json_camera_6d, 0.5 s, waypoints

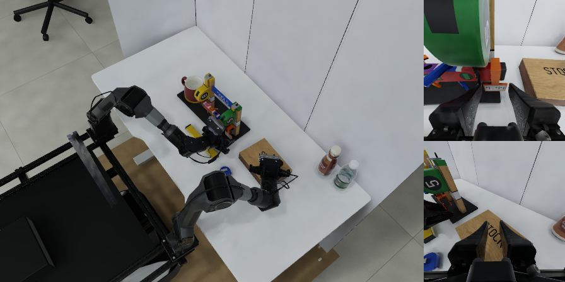R 217 63 1357, 15 -61 78, 99 13 -9, 22. L 63 -19 1459, 69 -20 70, 62 66 -42, 52. Camera 1291, 0 -52 -85
{"right": {"position": [0.217, 0.063, 1.357], "rotation": [0.047, -0.779, -0.625, 0.988, 0.128, -0.085], "gripper": 0.022}, "left": {"position": [0.063, -0.019, 1.459], "rotation": [0.381, -0.720, -0.580, 0.620, 0.664, -0.418], "gripper": 0.052}}

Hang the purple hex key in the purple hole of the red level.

{"right": {"position": [0.217, 0.063, 1.357], "rotation": [0.048, -0.778, -0.627, 0.988, 0.129, -0.085], "gripper": 0.023}, "left": {"position": [0.029, -0.016, 1.443], "rotation": [0.381, -0.744, -0.548, 0.655, 0.636, -0.408], "gripper": 0.052}}
